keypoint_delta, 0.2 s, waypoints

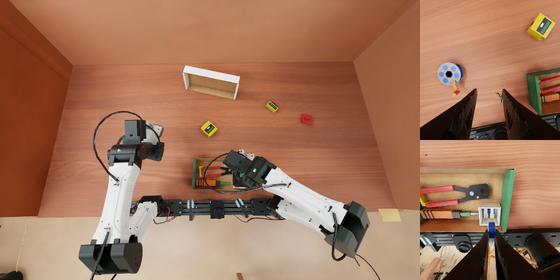R 132 775 72, 0 100 -1, 100 0 -4, 9. L -217 728 193, 7 94 33, 97 1 -24, 41. Camera 878, 0 95 30, 100 0 0

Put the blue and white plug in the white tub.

R498499498510499499491499499 L500500500496500502504500499
